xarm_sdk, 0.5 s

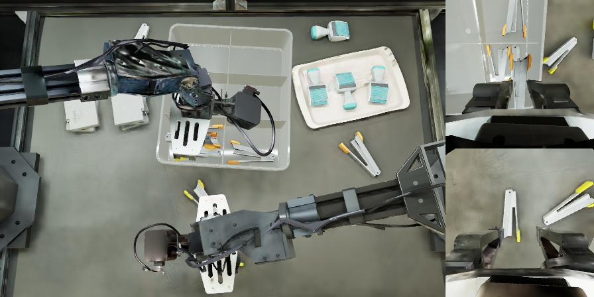R -87 11 54, 1 -1 -100, 100 9 1, 45. L 104 68 96, -15 0 -99, -99 6 15, 19. Camera -120 -1 850, 26 2 -97, 1 -100 -1
right.set_servo_cartesian([-87.2, 11.4, 54.3, 179.5, 0.6, 95.1])
right.set_gripper_position(585)
left.set_servo_cartesian([103.9, 68.2, 95.5, 171.4, -0.7, -93.3])
left.set_gripper_position(253)

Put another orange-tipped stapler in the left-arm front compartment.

right.set_servo_cartesian([-101.4, 21.7, 11.0, 179.5, 0.3, 95.1])
right.set_gripper_position(594)
left.set_servo_cartesian([98.0, 70.1, 38.7, 170.7, -0.1, -93.4])
left.set_gripper_position(0)
